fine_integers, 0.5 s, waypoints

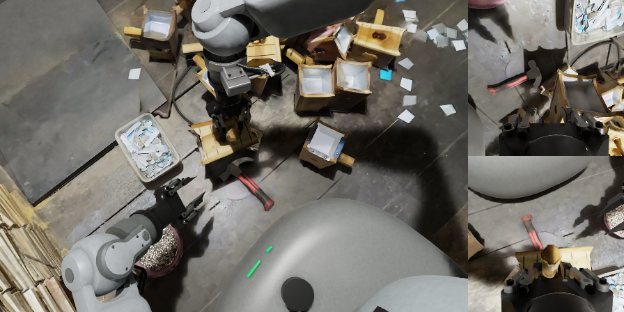R 421 -155 239, -27 24 -93, 45 89 9, 28. L 400 -21 221, 2 -69 -72, 91 -29 30, 39. Camera 262 9 1012, 15 -17 -97, -74 -68 0
42056,-15501,23934,-6328,-27305,-2451,2759,39993,-2058,22095,20515,13246,-5036,3945

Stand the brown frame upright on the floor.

40524,-16565,23097,-5239,-27630,-2231,0,40439,-3857,21754,20052,13151,-5660,4020
